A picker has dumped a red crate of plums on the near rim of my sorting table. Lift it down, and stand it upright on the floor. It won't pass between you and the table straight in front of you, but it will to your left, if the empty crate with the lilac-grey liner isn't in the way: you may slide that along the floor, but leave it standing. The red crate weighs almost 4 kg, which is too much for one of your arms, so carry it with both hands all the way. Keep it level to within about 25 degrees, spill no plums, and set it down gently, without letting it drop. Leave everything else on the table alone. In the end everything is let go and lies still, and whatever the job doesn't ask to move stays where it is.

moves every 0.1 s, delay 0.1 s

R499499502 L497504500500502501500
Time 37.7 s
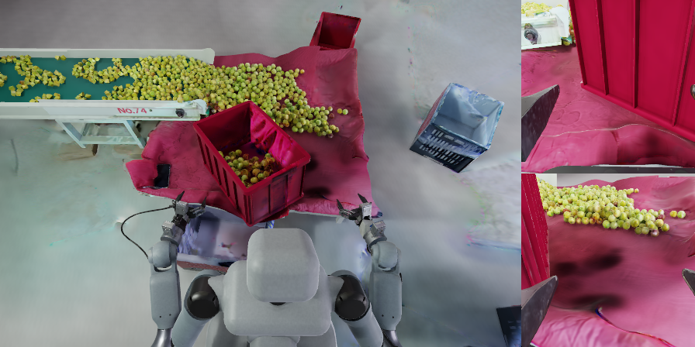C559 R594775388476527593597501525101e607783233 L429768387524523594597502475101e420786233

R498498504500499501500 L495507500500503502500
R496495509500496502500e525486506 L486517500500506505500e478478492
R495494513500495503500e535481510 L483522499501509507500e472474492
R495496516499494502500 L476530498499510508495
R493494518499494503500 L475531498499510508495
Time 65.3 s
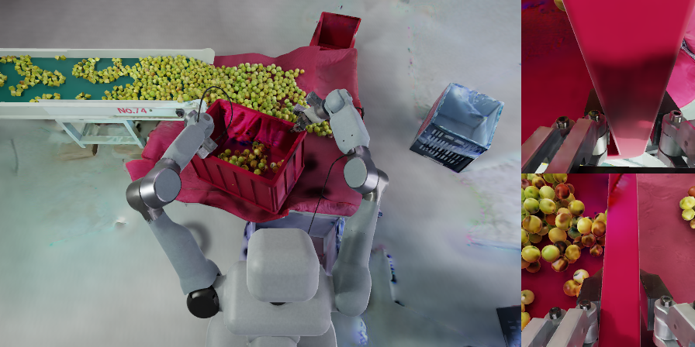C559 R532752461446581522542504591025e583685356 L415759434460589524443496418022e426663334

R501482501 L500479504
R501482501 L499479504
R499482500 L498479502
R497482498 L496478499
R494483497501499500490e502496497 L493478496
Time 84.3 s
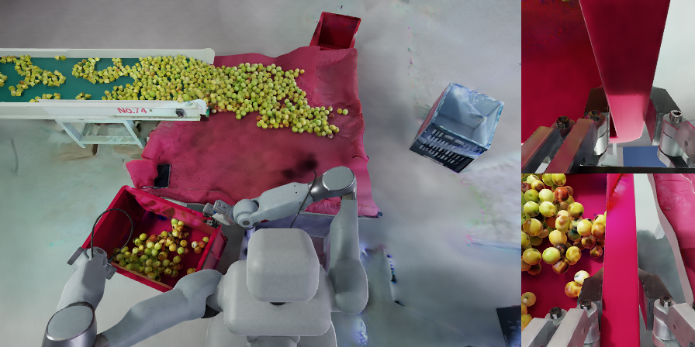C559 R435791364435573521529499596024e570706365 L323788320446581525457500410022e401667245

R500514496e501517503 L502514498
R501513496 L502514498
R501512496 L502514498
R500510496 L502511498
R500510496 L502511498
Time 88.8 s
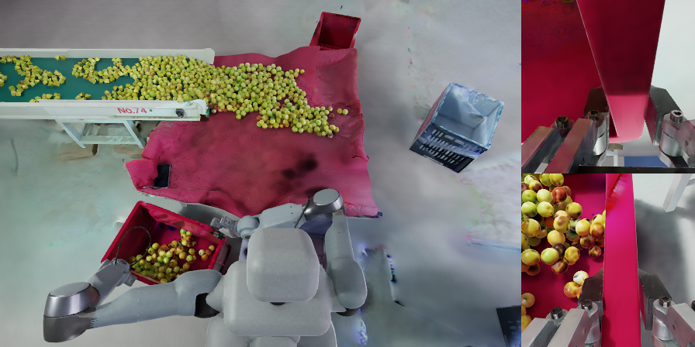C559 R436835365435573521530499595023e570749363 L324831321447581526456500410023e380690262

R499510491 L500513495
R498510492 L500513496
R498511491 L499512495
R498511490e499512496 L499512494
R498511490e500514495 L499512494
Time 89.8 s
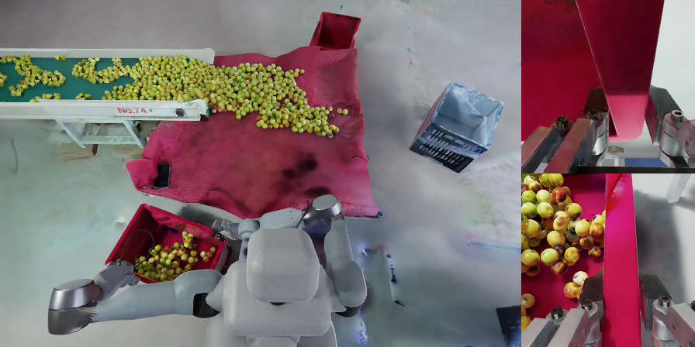C559 R436843366435573522531499595023e571757360 L323840322447580526456501410024e377697266

R498508488e500510496 L500510492
R498508488501497500490e500510495 L500509491
R499507488 L501508492
R499506488 L501507492
R499507488 L501508493
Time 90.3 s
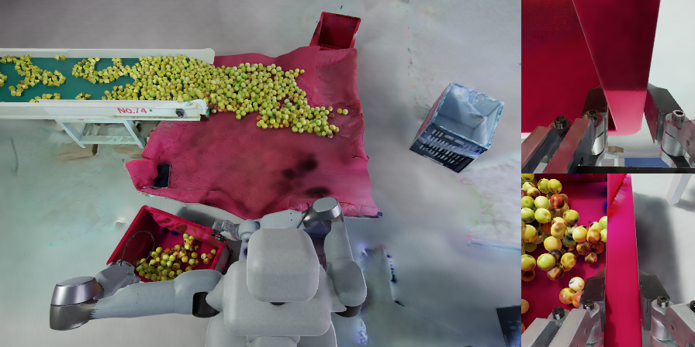C559 R435845366434571522530499595021e571760358 L323842321447580526456500410025e376698268

R500509488500498498490 L502509493
R501510488500498498490 L503509492
R502511487499497498490 L504509492
R502513487499497497490e499509496 L504510492
R503514487500498497490e499510495 L505511493
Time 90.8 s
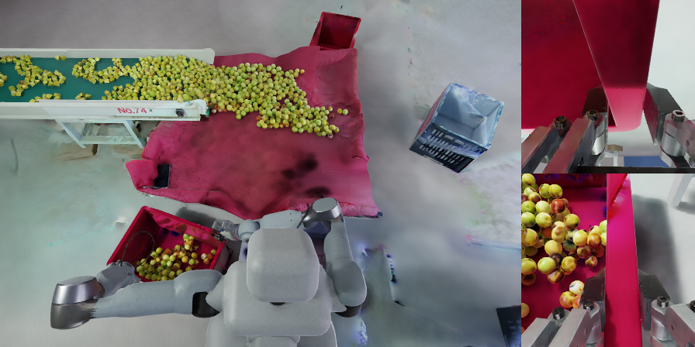C559 R434845366433571522530499596022e571760358 L322843321446580526457500410024e376699269

R503515487499498497490 L505512493
R504516486499498497490 L507514492497500498490
R505518486499498496490 L507515491497500498490
R500500500500500500490 L500500500500500500490
L500500500
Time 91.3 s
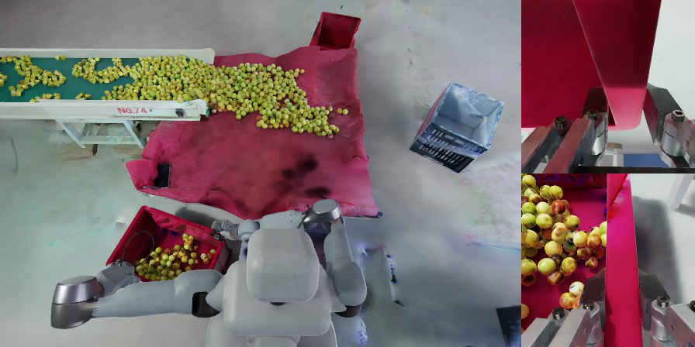C559 R433845366432570522530499595022e571762357 L321843322445579527457500410024e376699269

R501502498 L503502498
R500502496 L503502497
R499502495 L503502496
R499504495 L503504496
R500505495 L503506496
R500505495 L503505496
R500505494 L503505496
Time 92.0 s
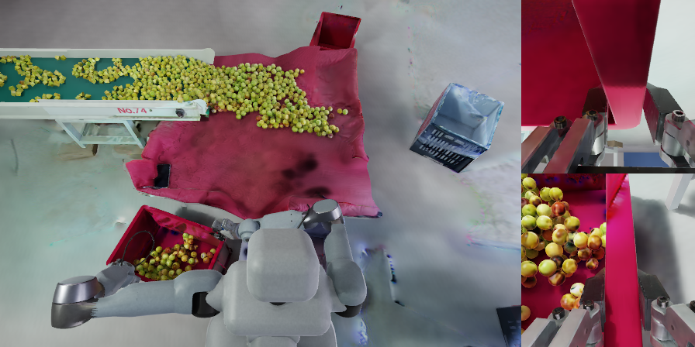C559 R433845367432569522531500595021e571762357 L321843323445579527457501410025e376700269

R500505494 L503505496
R500505494 L503505496
R500505494 L503505496
R500505494 L503505496
R500505494 L503505496
R500505494 L503505496
R500505494501499498534 L503505496498500499531
R500505494501499498534 L503505496498500499531
R501506493500499498529 L506507494498500498527
R503509489499498498511 L510510493498500497509
R502507492 L510509493498500498500
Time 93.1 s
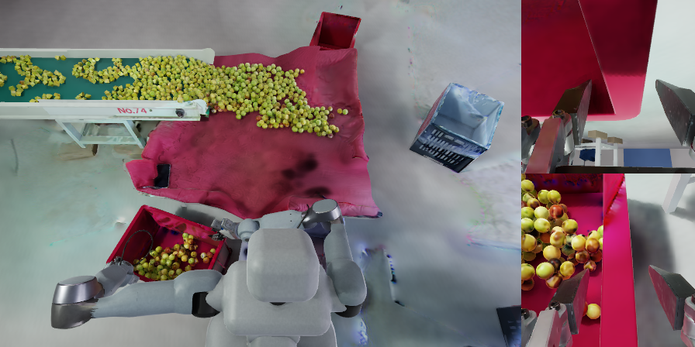C559 R433845368432569523531499595054e571762357 L319841323443578527457500410054e376700269

R501504494 L509507496
R500501497 L505505497
R501501498 L502503498
R501493499 L502494498
R501485500 L500484499
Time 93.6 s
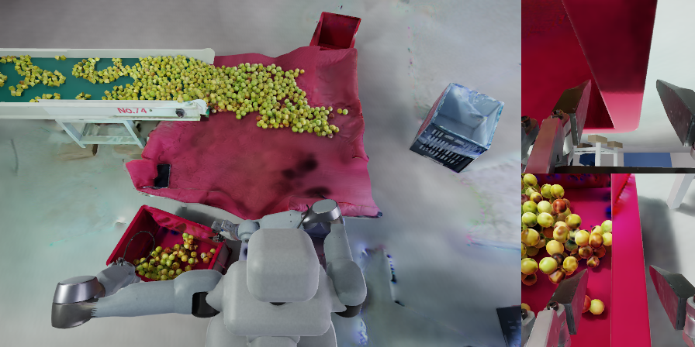C559 R433846365432570522530499595054e571761358 L322843322445579526457500410054e376698268

R502468503 L498468500
R503457504 L499459502
R504451505 L498455504
R507452505 L498456505
R511456507 L496458504e517469494
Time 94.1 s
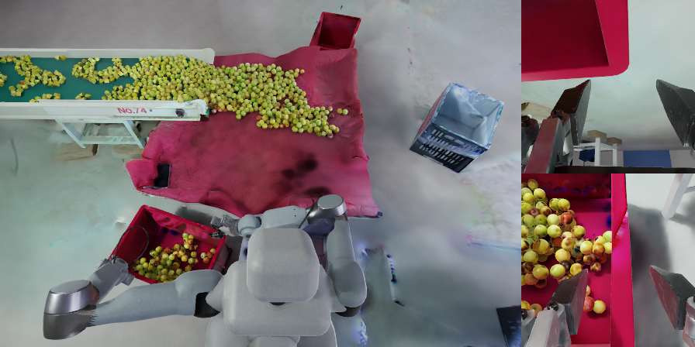C559 R436827367433571522530499595054e576753360 L320824322445579526457499410054e382686263

R513458507 L495461504e517471497
R516463508 L494467503
R518466509e517461507 L493469503
R514476507e512460507 L494478502
R511483506 L495484503
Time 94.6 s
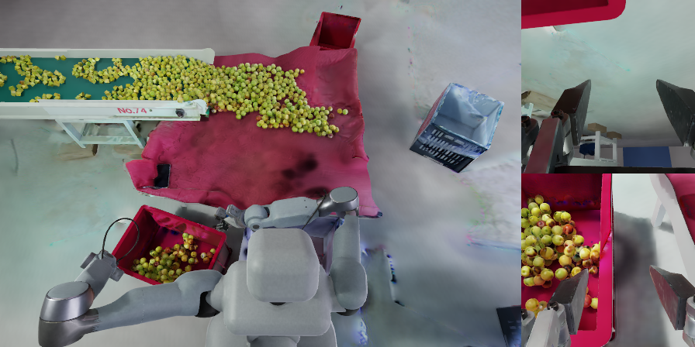C559 R442811370432570522530500595054e583743362 L317809322445579526457499410054e388676260

R507494502 L498493502
R503498501e502492501 L497495502
Re499494501 L499498501
L499498501
L499498501
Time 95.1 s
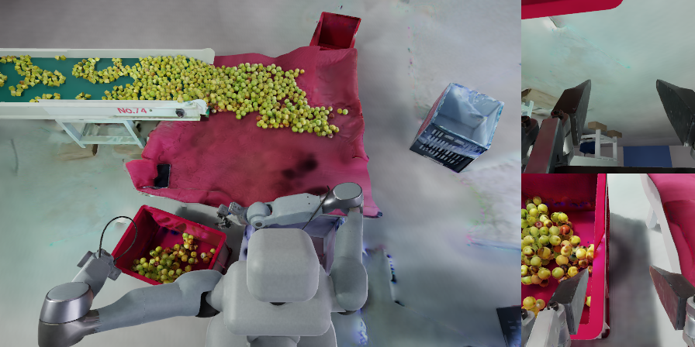C559 R445809371432570522530499595054e585736363 L317806323445579526457499410054e390674259

L499498501
hold
hold
hold
hold
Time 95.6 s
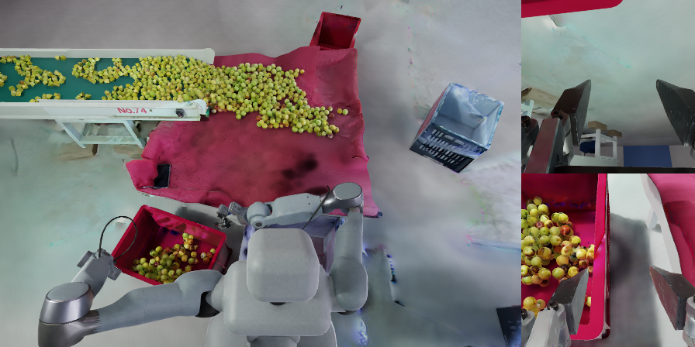C559 R445809371432570522530499595054e585736363 L316806323445579526457500410054e390674259

hold
hold
hold
hold
hold
